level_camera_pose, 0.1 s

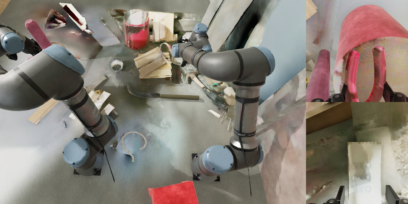R 239 1002 883, -16 99 4, 29 0 96, 63. L -579 785 717, 28 92 28, -45 -14 88, 53. Camera 1019, 2 87 48, 100 -2 0
R560751471484599504529500596063 L355696429528592528455486588053

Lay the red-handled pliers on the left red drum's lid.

L355697429528592528455487589013
